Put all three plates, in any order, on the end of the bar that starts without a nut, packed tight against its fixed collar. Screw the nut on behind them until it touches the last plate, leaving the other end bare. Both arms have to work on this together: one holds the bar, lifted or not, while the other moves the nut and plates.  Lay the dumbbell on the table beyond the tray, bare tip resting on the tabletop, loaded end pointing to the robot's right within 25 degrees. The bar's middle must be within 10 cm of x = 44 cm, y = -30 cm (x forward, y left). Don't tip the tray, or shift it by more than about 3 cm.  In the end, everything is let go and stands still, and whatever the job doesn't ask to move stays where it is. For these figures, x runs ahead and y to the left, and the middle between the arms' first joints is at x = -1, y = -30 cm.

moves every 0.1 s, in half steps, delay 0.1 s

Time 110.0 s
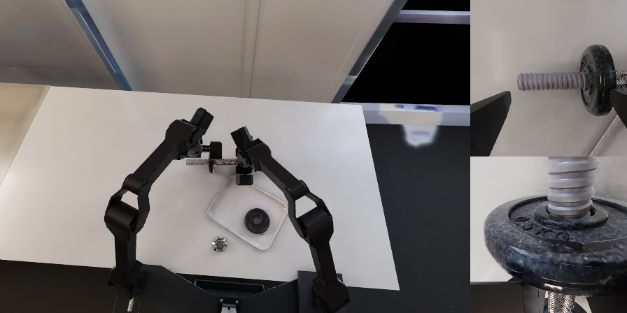C565 R508722349480593532502533406020 L469701346497598520600503501086

L528510498
L523508498
L511516502
L502524506
L498530508
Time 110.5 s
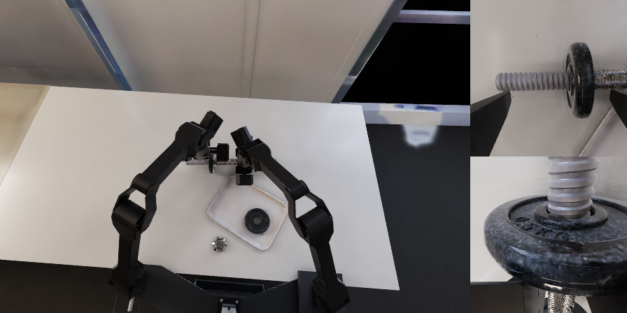C565 R508722349480593532502533406020 L474704345497598520600503501086

L500530507
L500530507
L499526506
L499514503498502501460
L500504500498502501460
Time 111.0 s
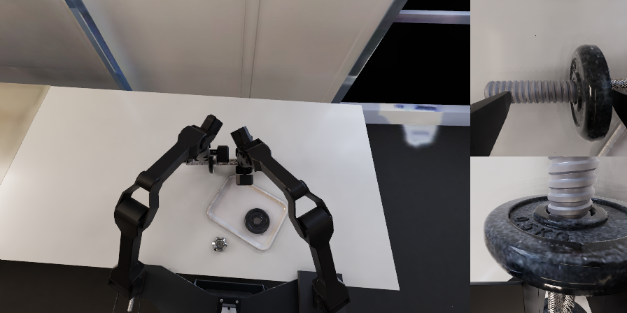C565 R508722349480593532502533406020 L474711347497598520600503501079

L500502500500500500460
L500502500500500500460
L497502499498500501472
R505500504 L494500502498498501483
R502498503 L494500502500498500487
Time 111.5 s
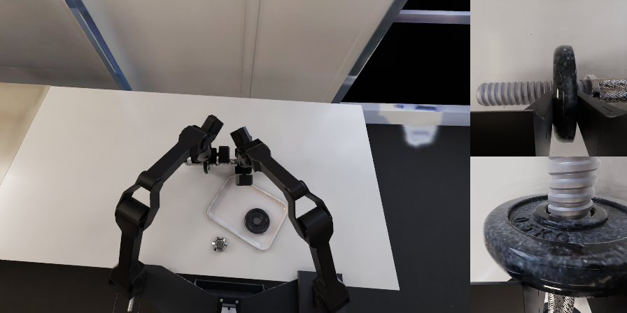C565 R507722349479593531502533406020 L474711347498598520600502500013

L500500500500500500487
L502502499500500500487
L488500501
L476500500
L468500500
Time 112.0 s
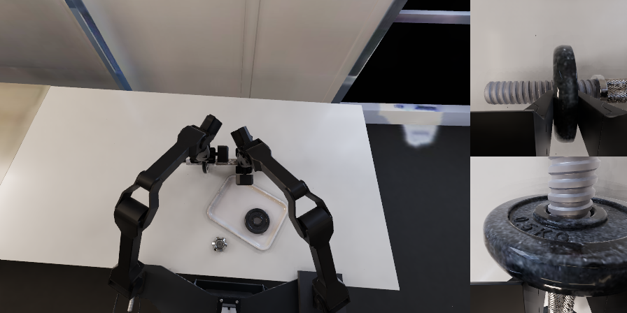C565 R508722349479593532502533406020 L473711347498598520600502501013

L468498500
L470500499
L470498499
L470498499
L471496501
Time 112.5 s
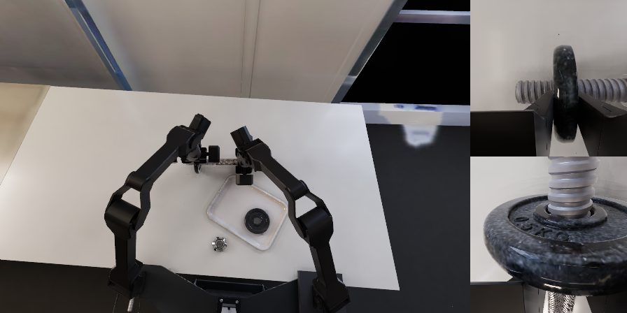C565 R508722349479593532502533406020 L465711347497598520600502501013

L481498501
L484496501
L483496500
L480498499
L481496501
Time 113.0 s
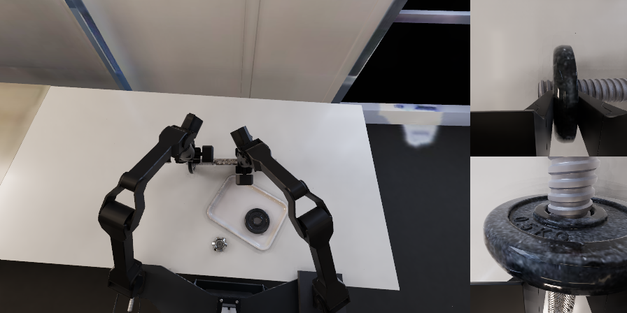C565 R508722349479593532502533406020 L460711347497598519600502501013

L484496501
L486494500
L488494501
L488496501
L490496502
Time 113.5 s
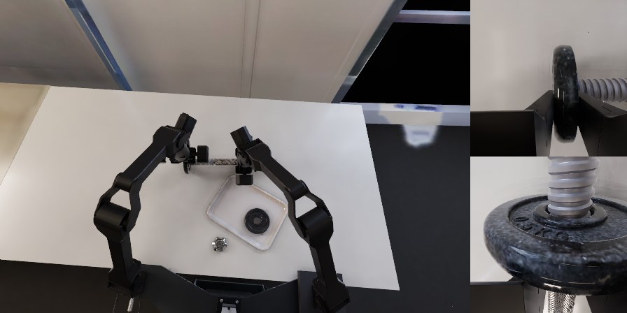C565 R507722349479593532502533406020 L456711347497598519600502501013

L490494502
L491496501
L491496501
L491494501
L493496500
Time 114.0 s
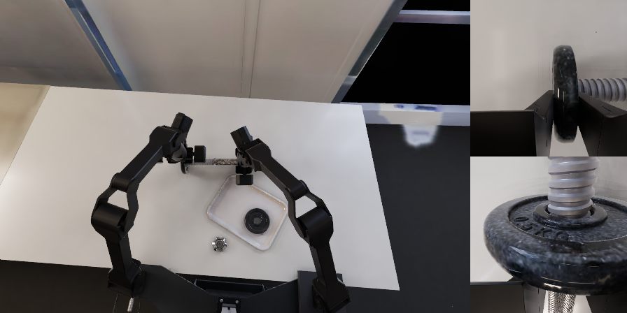C565 R508722349480593532502533406020 L453711347497598519600502501013

L493494500
L491494501
L492496503
L492494503
L492494503
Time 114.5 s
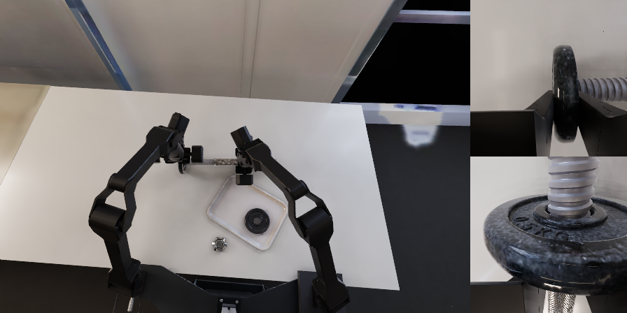C565 R508722349480593532502533406020 L451711347497598519600502501013

L494494502
L500494500
L503494501
L501494502
L501494502
L501494502
L501496502
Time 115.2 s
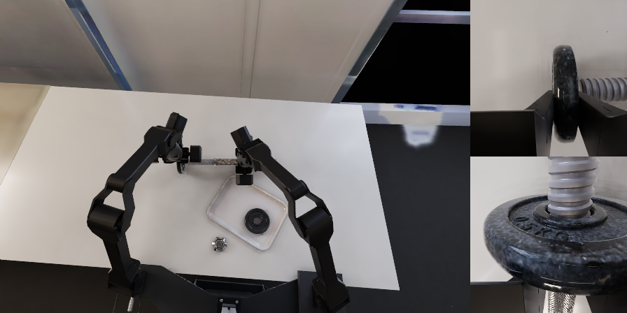C565 R508722349480593532502533406020 L450711346498598519600502501013

hold
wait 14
R500502500 L500488500
R501504502501500497490 L498474501
R500506500501500494490 L501470502
R503508501500500493490 L500470500
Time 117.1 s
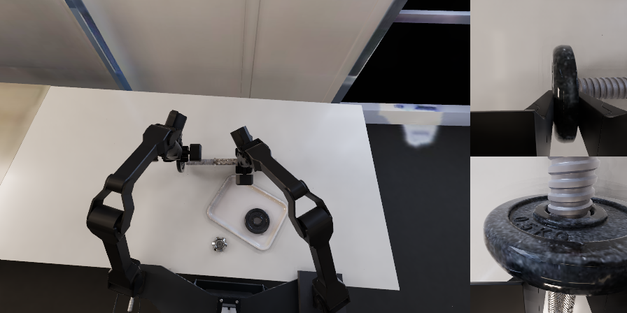C565 R508722349480593532502533406020 L450707347498598519600502501013

R503508501500500493490 L500470500
R502508499 L500470500
R503510501498500494490 L500468500
R502510499 L500482500
R503516498499500488490 L500494500
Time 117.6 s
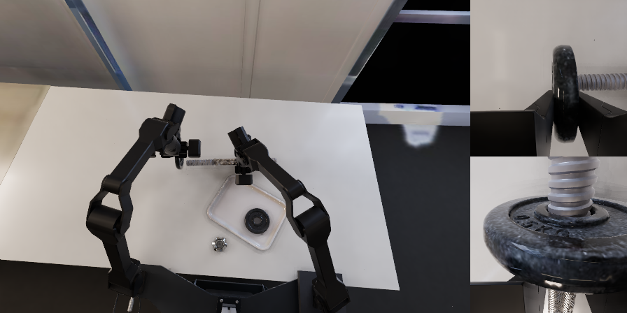C565 R508722349485593532504533406020 L450700347498598519600502501013

R503522498500500483490
R503520498499500488524
R503512498499500496524
R503512498499500498522
R505518494
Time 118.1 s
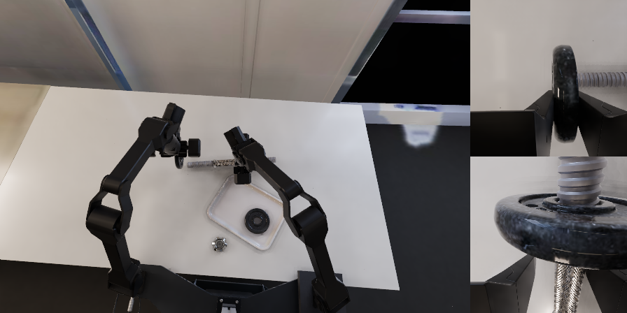C565 R507721351489593536506536407043 L450700347498598519600502501013

R506524491492500496500
R507524493492500496500
R504516495
R502508496
R502494492
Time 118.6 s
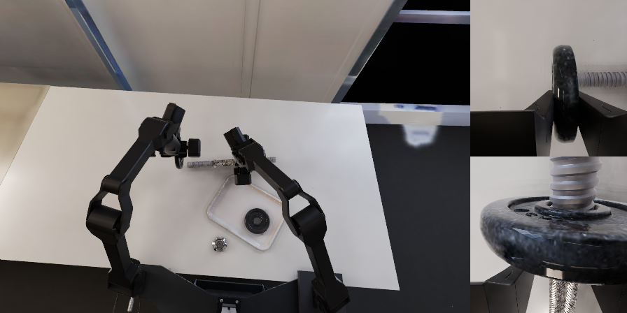C565 R508723350490594533507534406042 L450700347498598519600502501013

R502482489
R502472489
R503470491
R505472489
R505476489
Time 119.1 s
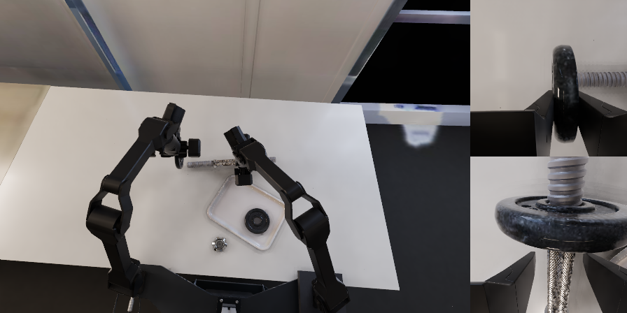C565 R508718348490594533507534406042 L450700347498598519600502501013

R503478491
R504480492
R504484495
R502486496500502500540
R499486498500500500540
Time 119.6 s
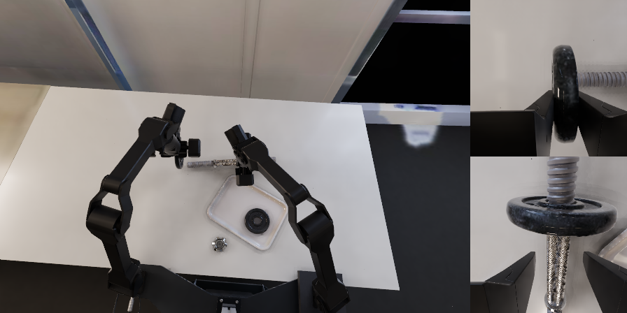C565 R509713346490594533507534406049 L450700347498598519600502501013

R499482503502500499530
R500484500500500500509
R502486499
R500488500
R501488502
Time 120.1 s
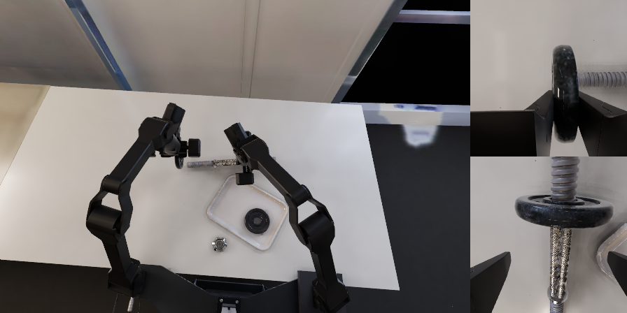C565 R509710346490594533507534406087 L450700347498598519600502501013

R500490500
R500488500
R500490500
R500488500
R500490500
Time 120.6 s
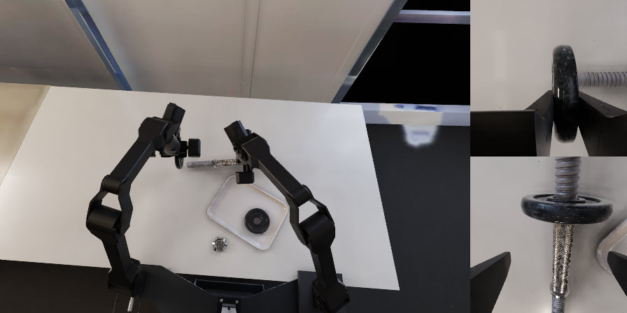C565 R509708346490594533507534406087 L450700347498598519600502501013

R500488500
R500490500
R500488500
R500490500
R501492502
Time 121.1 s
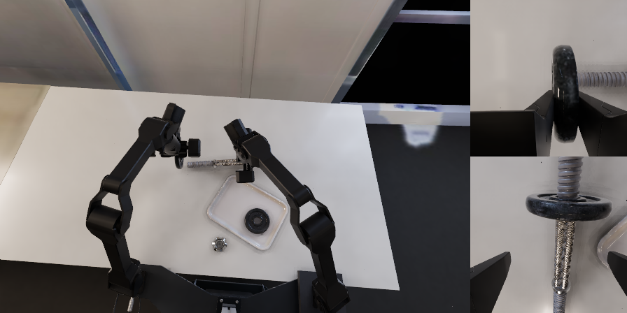C565 R509705346490594533507534406087 L450700347498598519600502501013

hold
hold
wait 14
R499498498
R497490495503498505500
R499478491507498510500
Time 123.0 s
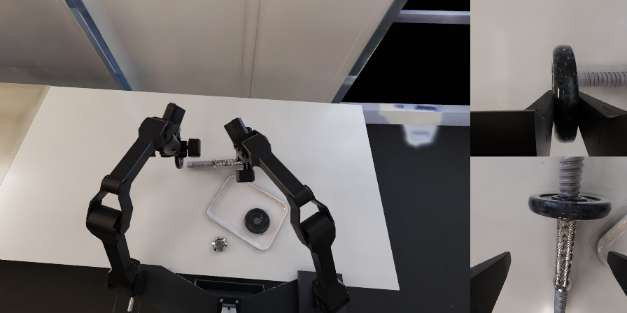C565 R509704346490594533506534406087 L450700347498598519600502501013

R500466486510494515500
R500458478513492518500
R501452473515492521500
R502448464519490523500
R505446458521490527500
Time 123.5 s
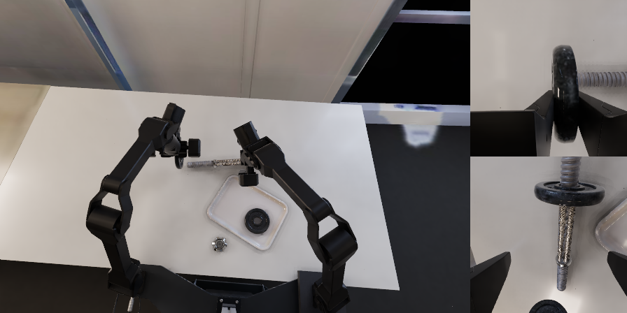C565 R509695341475587542505544411087 L450700347498598519600502501013

R509450450521488527500
R512448443524486527500
R515456438524486524500
R516462435524486524500
R516470433523486523500
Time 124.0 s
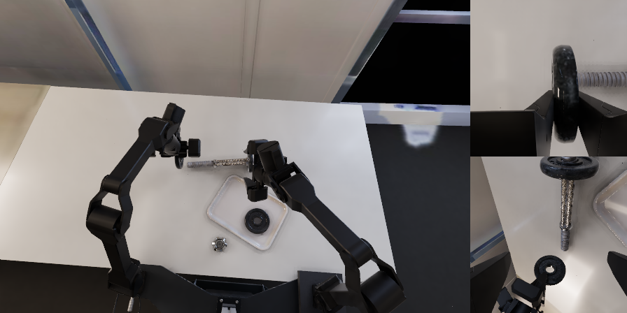C565 R511683328452569553502562421087 L450700347498598519600502501013

R518478434524486520500
R515484438523488518500
R516490445520488515500
R512492455515490511500
R508494465511492509500
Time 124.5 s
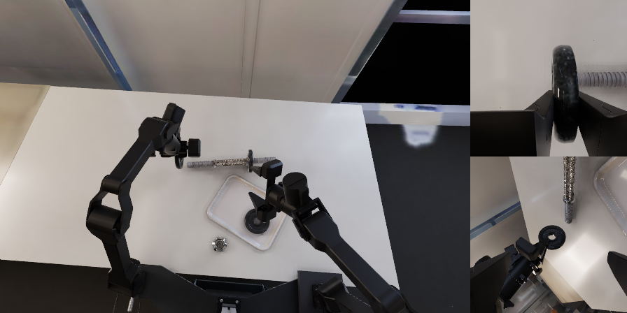C565 R515678313436549558498576434087 L450700347498598519600502501013

R505496479506496505500
R503500491
hold
hold
hold
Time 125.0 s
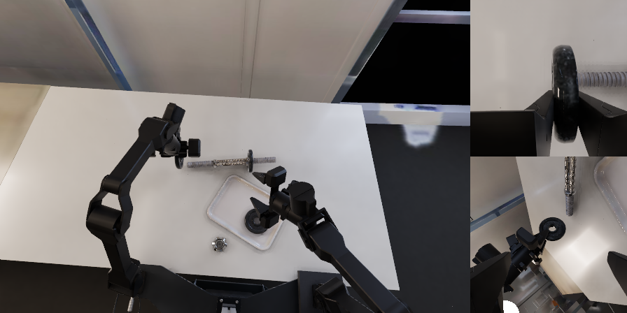C565 R516677309432545558498578437087 L450700347498598519600502501013

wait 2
L502502499
L509498499502496496490
L517498500506490491490
L527496501510484486490
L534494500512480482490
L545494498513478476490
L550492495514476471490
